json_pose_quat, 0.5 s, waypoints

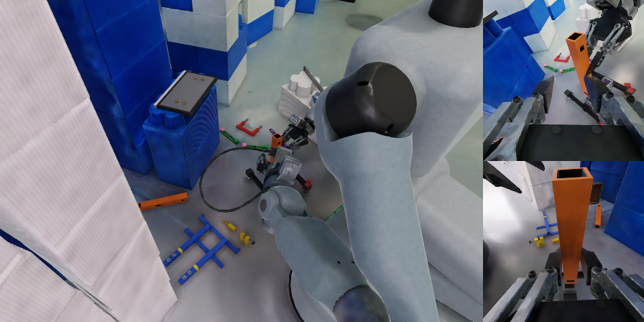R 312 2 231, 15 86 -49, 99 -17 0, 24. L 273 77 304, 68 -59 -43, -73 -62 -31, 43. Camera -143 566 1000, 50 -44 -75, -66 -75 0
{"right": {"position": [0.312, 0.002, 0.231], "rotation": [0.327, -0.660, -0.555, -0.386], "gripper": 0.024}, "left": {"position": [0.273, 0.077, 0.304], "rotation": [0.098, 0.729, -0.427, 0.525], "gripper": 0.043}}

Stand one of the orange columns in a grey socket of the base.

{"right": {"position": [0.310, 0.003, 0.212], "rotation": [0.324, -0.659, -0.564, -0.378], "gripper": 0.000}, "left": {"rotation": [0.097, 0.730, -0.428, 0.524], "gripper": 0.044}}
